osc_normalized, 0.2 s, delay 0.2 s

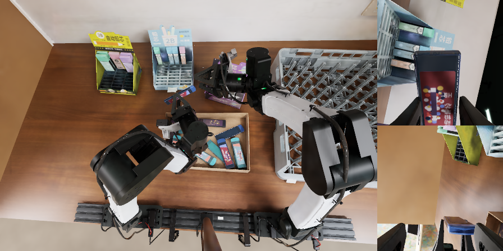R 418 31 191, 19 96 -21, 12 -23 -97, 61. L 375 108 145, 91 41 -2, -8 23 97, 30. Camera 40 10 750, 37 9 -93, 5 -100 -7

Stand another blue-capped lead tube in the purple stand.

[-0.002, 0.003, -0.014, -0.006, 0.017, 0.002, -0.32, 0.002, -0.004, -0.001, 0.003, 0.003, -0.001, 0.60]
